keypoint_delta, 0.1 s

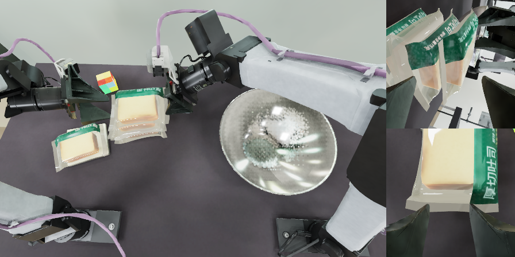R -80 434 258, -85 50 -14, -15 2 99, 51. L -250 436 252, 90 33 28, 32 -94 6, 86. Camera 561, -2 92 39, 100 2 0

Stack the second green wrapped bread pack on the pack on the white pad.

R500500500499500505500500496 L504493500502489497503499503
